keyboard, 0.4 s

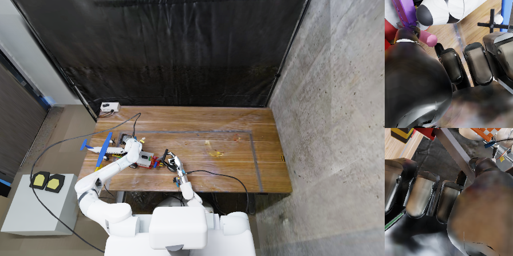R -172 1224 575, -95 -12 30, -29 -6 -95, 11, tips -24 -151 235, -24 -171 237, -7 -144 142, 13 -146 138, 32 -150 128. L -432 1294 680, -39 90 -20, -45 0 90, 31, tips -33 149 232, -35 189 233, -12 152 144, 5 158 133, 24 162 123. Camera 1373, 2 83 55, 100 -2 0

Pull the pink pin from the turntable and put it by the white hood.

R> x11 L> a1 x31 thumb 3 8 -3 index 3 -10 -3
